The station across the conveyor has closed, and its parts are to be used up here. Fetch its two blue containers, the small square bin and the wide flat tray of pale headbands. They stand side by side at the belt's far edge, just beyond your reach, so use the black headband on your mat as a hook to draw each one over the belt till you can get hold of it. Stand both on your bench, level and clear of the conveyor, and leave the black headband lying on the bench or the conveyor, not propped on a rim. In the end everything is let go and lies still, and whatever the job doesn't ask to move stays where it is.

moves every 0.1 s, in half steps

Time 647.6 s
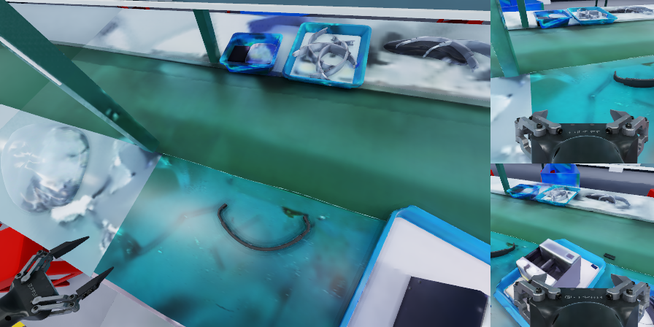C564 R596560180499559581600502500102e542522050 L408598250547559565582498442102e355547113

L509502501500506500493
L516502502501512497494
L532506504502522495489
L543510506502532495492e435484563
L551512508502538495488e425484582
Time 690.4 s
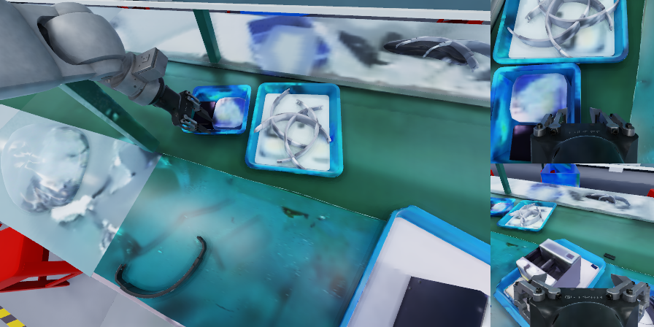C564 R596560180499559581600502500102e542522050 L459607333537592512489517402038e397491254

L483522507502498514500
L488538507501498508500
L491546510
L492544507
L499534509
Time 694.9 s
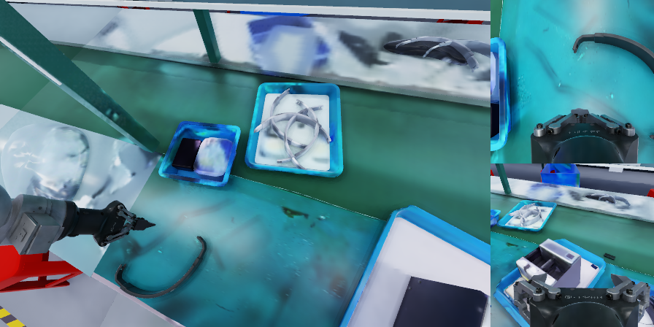C564 R596560180499559581600502500102e542522050 L423617264534594505466517408000e344482222

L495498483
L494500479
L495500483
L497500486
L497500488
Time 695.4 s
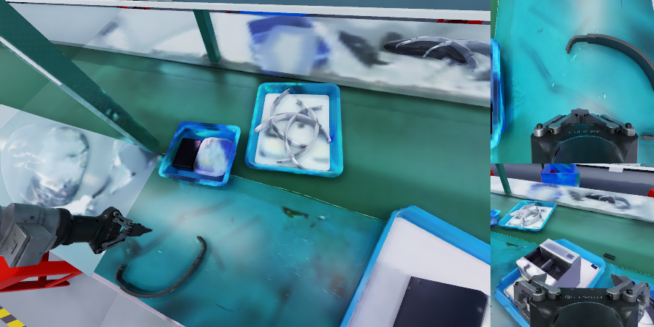C564 R596560180499559581600502500102e542522050 L421617260534594505466517408000e342482219

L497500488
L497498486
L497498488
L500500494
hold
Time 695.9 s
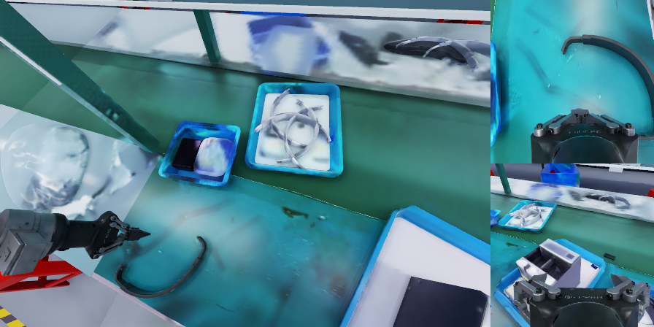C564 R596560180499559581600502500102e542522050 L421617258534594505466517408000e340483218

hold
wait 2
L507494512501500497514
L514486524500498494514
L526476543496494491527
L531472556496494491519
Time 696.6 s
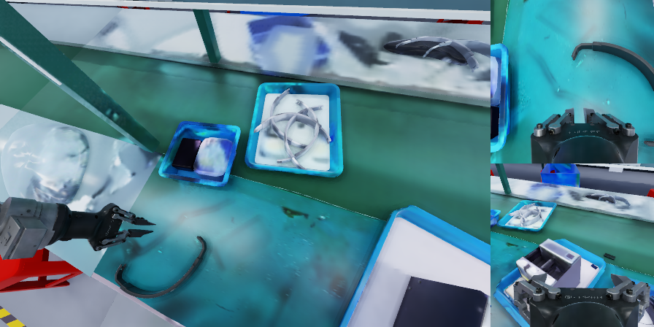C564 R596560180499559581600502500102e542522050 L425614263538592504469517407021e342483219

L529472562500494489511
L529476562498494490507
L531478561496494491505
L534476568500494489500e525502529
L532486563498494490500e525508531
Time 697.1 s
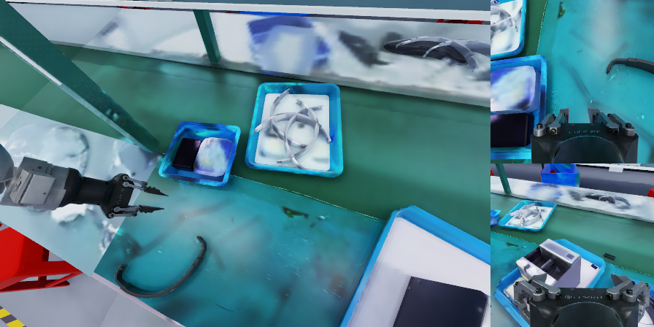C564 R596560180499559581600502500102e542522050 L434608278547588504475517405032e347482226

L529496555497496493500
L525498552500496494500
L516500539
L512500530
L515500526
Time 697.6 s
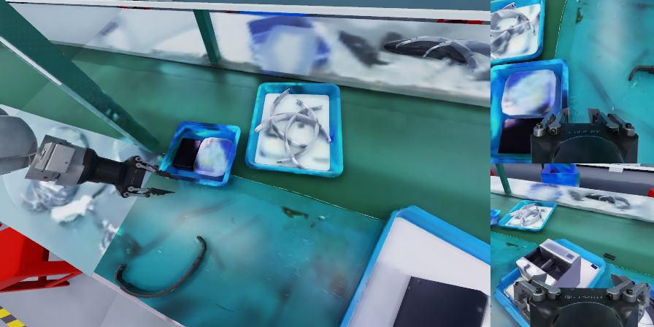C564 R596560180499559581600502500102e542522050 L439607287550586504478518404032e354483233

L513500521499500498500
L509500518
L506502515
L507500512499498498500
L504500509
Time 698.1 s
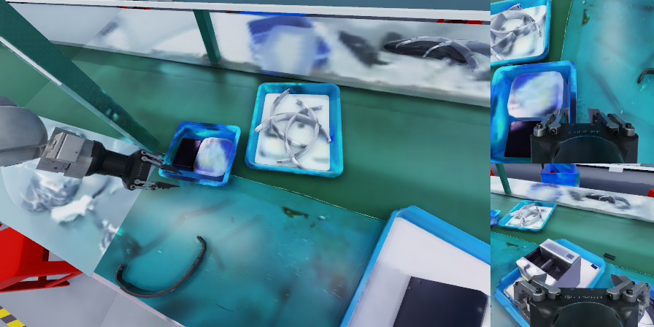C564 R596560180499559581600502500102e542522050 L441608291551586504479517404032e357483235

L504500509
L508500510
L508500510
L504498505
L501498502
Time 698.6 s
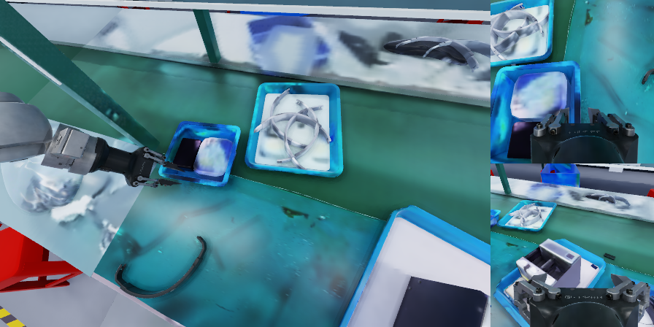C564 R596560180499559581600502500102e542522050 L442608293551586504479517404032e359484237

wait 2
L501508502
L502518506
L500532506
L501534508
L500532506
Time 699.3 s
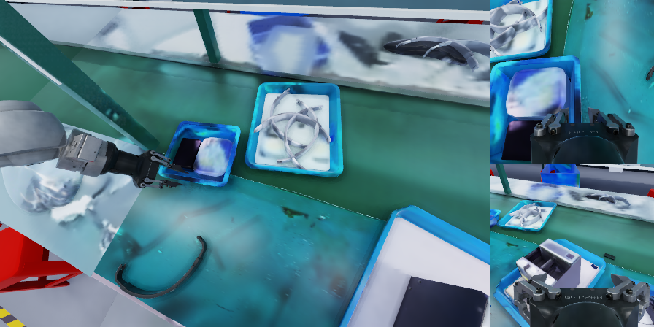C564 R596560180499559581600502500102e542522050 L443614293551586504479517404032e361486239

L502516506
L502512504
L502514506
L502518504
L500514504
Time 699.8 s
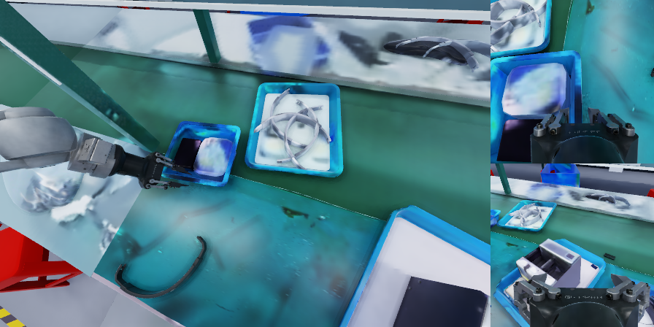C564 R596560180499559581600502500102e542522050 L443617294551586504479517404032e363488241

L502512504
L502512504
L502512504
L502508504
L501504502502500499468
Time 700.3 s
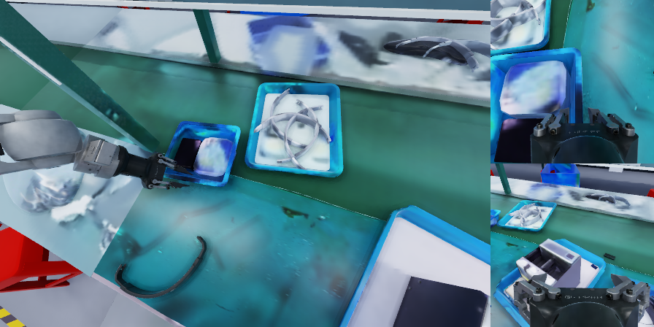C564 R596560180499559581600502500102e542522050 L443619295552586504479517404027e364489242

L501504502503500501468
L498504496498500501478
L498504496498500501485
L498504496500500500485
L498504496500500500485
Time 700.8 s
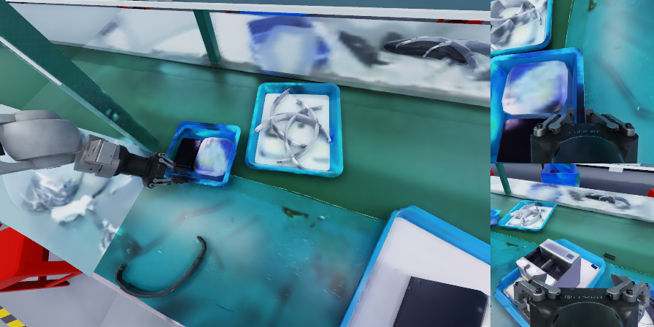C564 R596560180499559581600502500102e542522050 L443619296552586505479518404016e364489242

L498504496
L498504496
L498504496
L498504496
L498504496
L498504496
L498504496
L498504496
L498504496
L498504496
L498504496
L498504496
L498504496
L498500494
L497498493
L489494483498502501490
L481494473498504501490
L468496457498508501490
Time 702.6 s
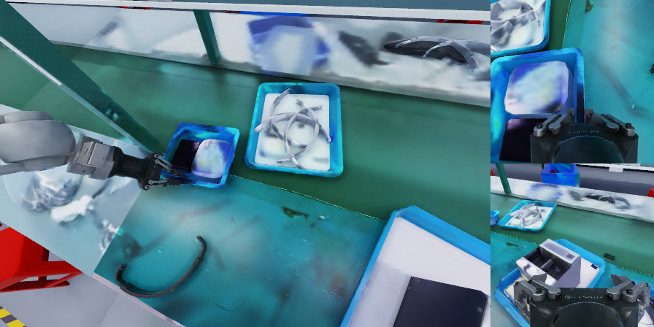C564 R596560180499559581600502500102e542522050 L441618293552585505478519404015e361488240

L458500444498510501490
L450504436498510501490
L449504432496510502490
L470504452496506502490
L472504451498506501490
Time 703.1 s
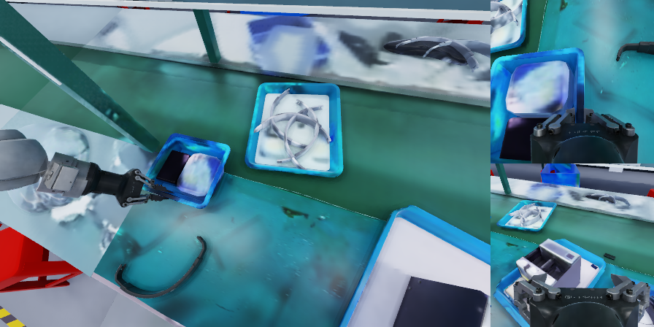C564 R596560180499559581600502500102e542522050 L431617282552586501471519406014e351488231

L461502440498510501490
L455504427496508500490
L463504431496506500490e440528438
L476504447e454528452
L485502457
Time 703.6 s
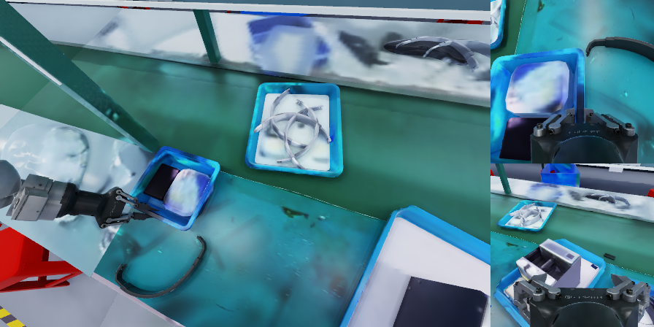C564 R596560180499559581600502500102e542522050 L423617270552586499467519408014e339492219

L485502458
L485504458
L488504466
L491502471
L492502475
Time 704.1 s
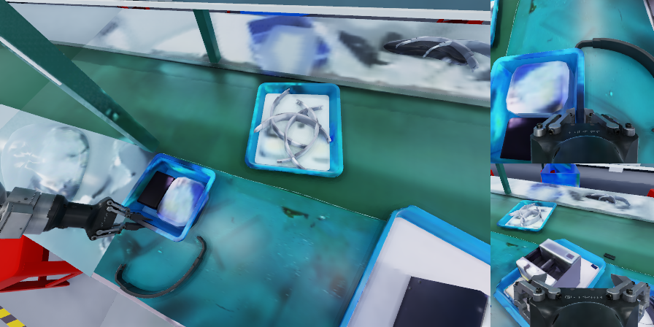C564 R596560180499559581600502500102e542522050 L420617264552585498467519408014e332499210

L495504476
L495504478
L495504478
L495504478
L498504479e487554462
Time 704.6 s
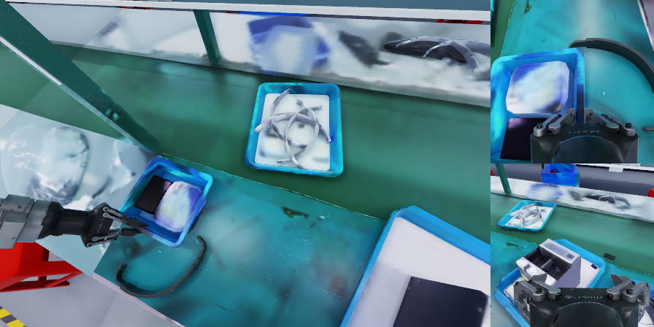C564 R596560180499559581600502500102e542522050 L418617261552586498467518408014e328511201

L500502485e496522484
L500502489
L501502491
L501502491
L501502491
L501502491
L501504491
L501504491
L501502493
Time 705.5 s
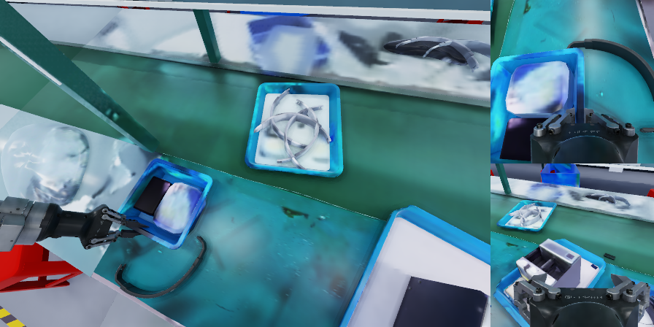C564 R596560180499559581600502500102e542522050 L418617260552586498467518408014e327513199

L500502494
L500502496
hold
hold
hold
hold
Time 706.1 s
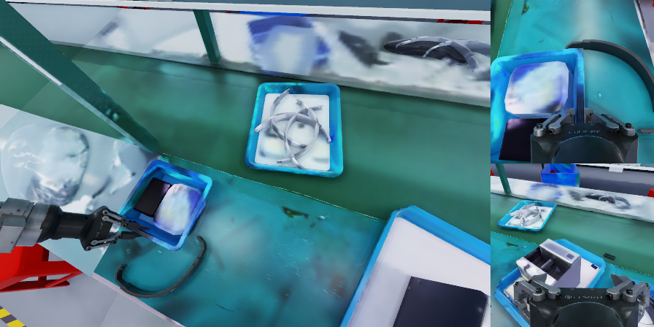C564 R596560180499559581600502500102e542522050 L418617259552586497466518408015e327513199

L499500503501502502519
L499500503501502502519
L500496506502500499516e499502498
L503492514504498498505e498506496
L502496510
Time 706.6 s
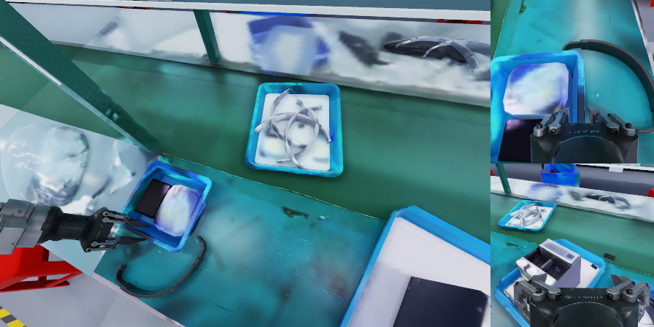C564 R596560180499559581600502500102e542522050 L418618259551586496466517408032e327513199

L501498508
L500498504
L496488502500500500505
L497478503500500500505
L522462513502498499505
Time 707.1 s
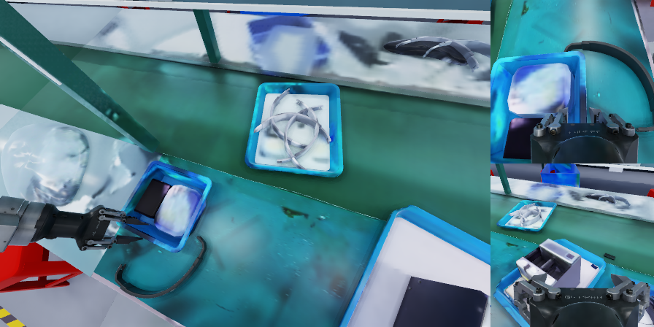C564 R596560180499559581600502500102e542522050 L418615260551586497466517407036e328513199

L542452520
L559460524502498499500
L563474526e554368597
L559486524503498503500
L543492515
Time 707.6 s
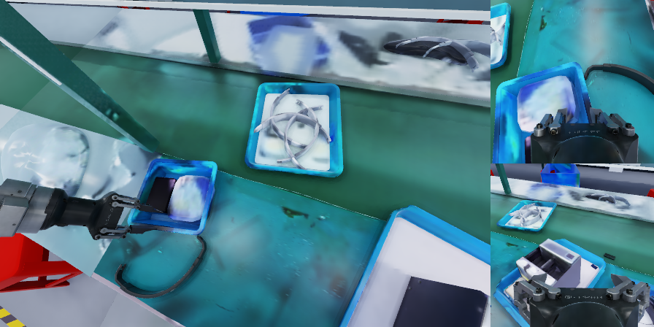C564 R596560180499559581600502500102e542522050 L433607266552586500469519407038e337492216

L546494518
L558500520500496500500
L568494531
L544500517
L545500521501498502500
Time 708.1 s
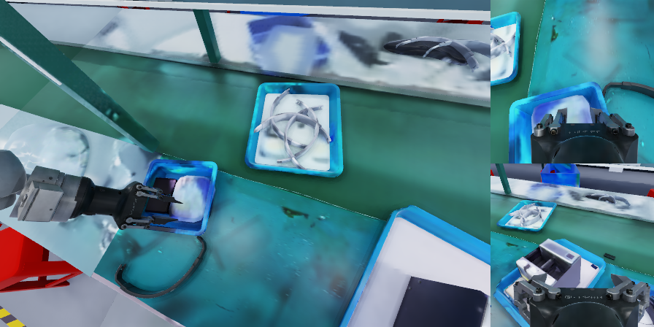C564 R596560180499559581600502500102e542522050 L446606270552586501470519406038e348485228

L557504524501494502500
L570500530
L547502520
L547502524503496501500
L558504526503494501500
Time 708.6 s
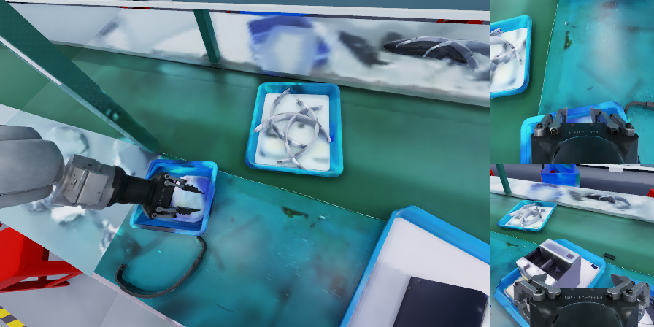C564 R596560180499559581600502500102e542522050 L460606276551586504474520405038e360483238

L571502527
L548502522
L547502524503496501500e536510524
L557504529503494501500
L574500528
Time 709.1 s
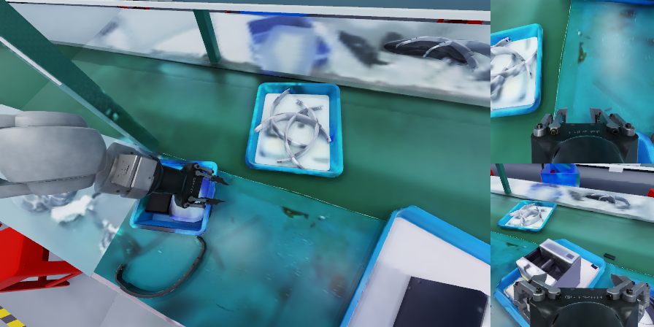C564 R596560180499559581600502500102e542522050 L475607281551586505476520405038e373484245

L548500524502496499500
L547504524
L555510525500496500500
L573506531502496499500
L547504526
